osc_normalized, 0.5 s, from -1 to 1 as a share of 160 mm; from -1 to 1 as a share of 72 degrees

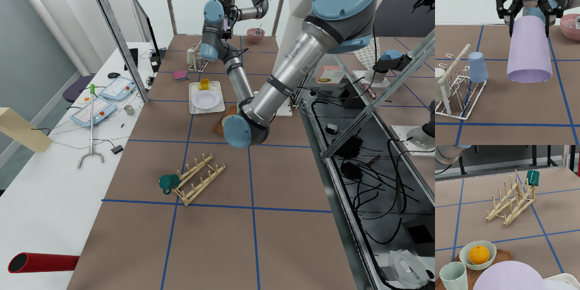R 384 -279 438, 7 85 -52, 99 -12 -7, 62. L 414 36 483, -2 -77 -64, -100 2 0, 88. Camera 377 1048 914, 2 -57 -82, -100 -3 -1

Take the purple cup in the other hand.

[-0.046, 0.001, 0.013, 0.008, -0.015, 0.022, 0.49, 0.000, 0.000, 0.000, 0.000, 0.000, 0.000, -1.00]
